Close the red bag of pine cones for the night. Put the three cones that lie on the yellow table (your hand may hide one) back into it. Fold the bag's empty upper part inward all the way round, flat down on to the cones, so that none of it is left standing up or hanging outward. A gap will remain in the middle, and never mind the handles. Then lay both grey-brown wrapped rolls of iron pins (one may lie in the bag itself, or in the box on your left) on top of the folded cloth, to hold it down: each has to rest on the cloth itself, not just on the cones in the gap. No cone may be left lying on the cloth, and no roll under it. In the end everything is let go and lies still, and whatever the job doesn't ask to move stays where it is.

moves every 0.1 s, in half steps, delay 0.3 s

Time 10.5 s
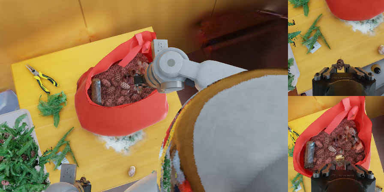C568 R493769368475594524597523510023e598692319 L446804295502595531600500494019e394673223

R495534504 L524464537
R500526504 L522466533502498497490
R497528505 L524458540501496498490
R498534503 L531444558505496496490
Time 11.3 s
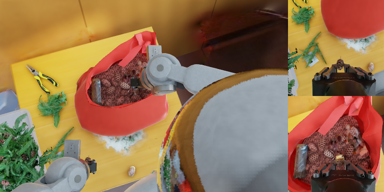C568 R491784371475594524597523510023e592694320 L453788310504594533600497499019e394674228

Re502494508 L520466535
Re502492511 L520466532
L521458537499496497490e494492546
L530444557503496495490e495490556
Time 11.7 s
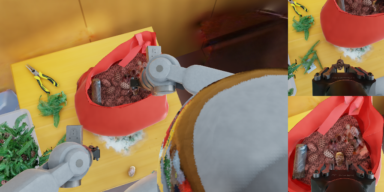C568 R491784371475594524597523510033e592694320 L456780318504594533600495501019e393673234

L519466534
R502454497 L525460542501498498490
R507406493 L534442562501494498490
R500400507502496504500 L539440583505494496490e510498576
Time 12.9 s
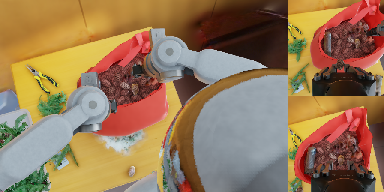C568 R493761374473593526595522521048e599687326 L471761349506594535599490510019e400676261

R504496527510480499515 L509550534
R514498538514478497511 L513560539e526500545
R512498541514476497518e516452534 L502568530e523498539
R513500542514474497516e517444540 L495570526
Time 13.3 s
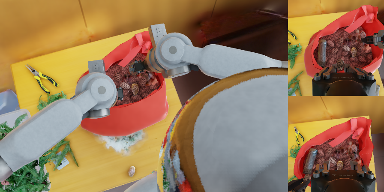C568 R494760379470591529592520534063e603681331 L474765358506593536599490510019e404676270

R516498541512480496510 L493558515
R512502518505492496500 L496552507
R502502504e500474519 L497550508
Re500476519 L496534502500498500514e507496514
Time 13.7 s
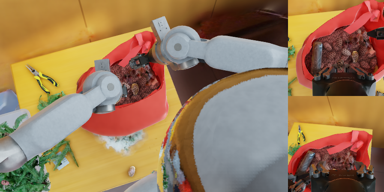C568 R495759387465588532585515551081e605674335 L475778364506593535599490511019e409678275

R503500502 L497512498500498500511e497490512
R504502500 L496498502501500503508
L496498502
hold
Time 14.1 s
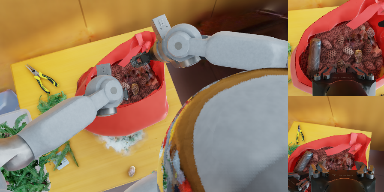C568 R495759388466588533585514551081e605670338 L475784364506593535599490512028e412679277

hold
hold
hold
hold
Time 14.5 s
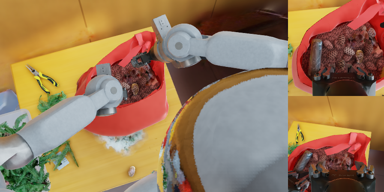C568 R496759388466588533585514551081e606670338 L475784364505593535599490512028e412679277

L501470498
L500440493
L499426497
Re498474518 L503430485
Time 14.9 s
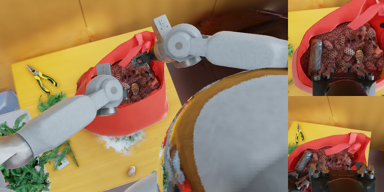C568 R496759388466588533585514551081e606669338 L475783364505594535599491512028e410677277

Re498470522 L506432476
R502500504 L506438473e471468493
L510458459496512500500e472466496
L511476438490520501500
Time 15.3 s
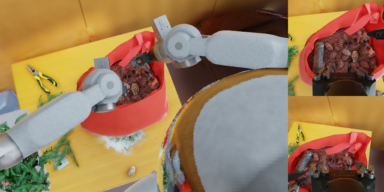C568 R496759388466588533585514551081e605668339 L475769361504594535599491512028e406673276

Re496474517 L512488434490518501500
Re497470519 L514498438492518502500
L513512432490518501500e486478500
L511516431490516501500e485474505
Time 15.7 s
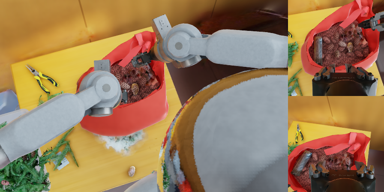C568 R495759387466588533585514551081e605666341 L478762349508595529600491501028e401668275

L506526439493514503505
L511538443493512503505
Re497478515 L508544441492510502500
Re496476514 L509548446493508500506e501496506
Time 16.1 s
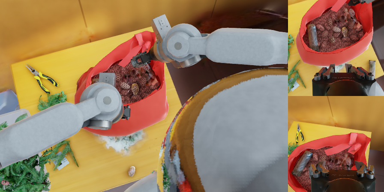C568 R496759388466588533585514552081e605663343 L480765338510597523599492491030e399665274

L507554452494508501506e504494512
L503556459496508502500
L503556459494508501506
L504560453494508501505
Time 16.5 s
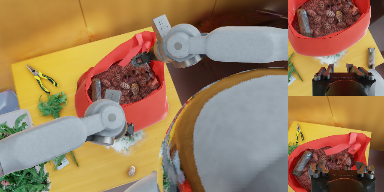C568 R496759388466588533585514552081e604661344 L482775326511598518598492485037e399667274

L505560456494508501500e512508510
Re498482511 L504560453494508501506e515508514
Re498482511 L499558461496508502506
L501554462494506501500
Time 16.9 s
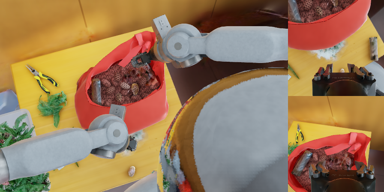C568 R496759388466588533585514551081e604661344 L485787317512598513597491479042e401669274

L500534474
L500528481497504501505
L501530479497504501505e512502518
L501530477e512500518
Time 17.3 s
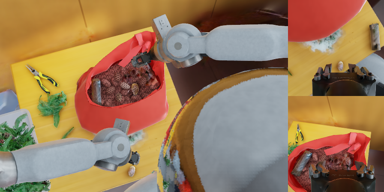C568 R496759388466588533585514551081e604659345 L485796311512599510596491475048e404671276

L497522486499504502500
Re497486508 L498518489
Re497486508 L498516489
L500514488497502501500
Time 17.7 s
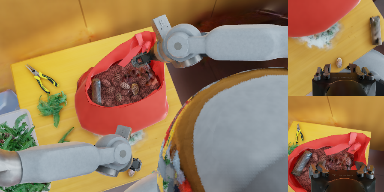C568 R496759388466588533585514551081e604659346 L486801307512599509596490472052e406672278

L501512491e509498515
L502514489e509498515
L498512492
L496508495
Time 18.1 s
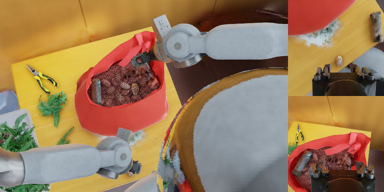C568 R496759388466588533585514551081e603657346 L486804305512599507595490472052e407673278

L498504499
hold
hold
hold
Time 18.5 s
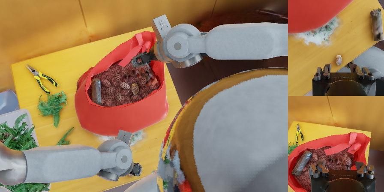C568 R496759388466588533585514551081e602657347 L486805304512599507595491471052e409673280

R485502523499498494500 L503526499
R467506548499494490500 L506550502
R468502549500496493500 L500546500
R472504551498496492509 L495534504
R467508558498494489509 L497528505
R470502550500496493506e435476527 L499520502
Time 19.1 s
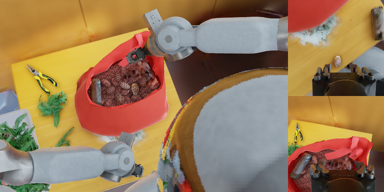C568 R491760394469590531584511554081e595657350 L488812304513599507595490471052e411676280

R475506550499496490506e432470525 L497520501
R473508561499494487500 L501524503
R472502551498496492500 L502522501
R476506551499498490505 L497510501499500502460
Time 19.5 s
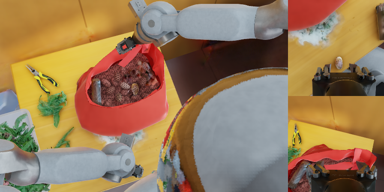C568 R485762403474592528582506557090e582655354 L488816305512599507595490471052e414679281

R472510558499496487500e400474507 L497502501499502502460
R471504548501496491500e410468506 L499500502500500500469
R496498536504498493500 L498500503500500500488
R511502512 L496500502500500500489
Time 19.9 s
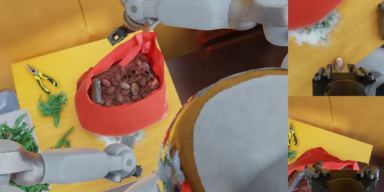C568 R476763413479595524580502561097e566651356 L488819305512599507595490471022e416680281

R506502502 L496500502502500501489
L498500503502500501489
hold
hold
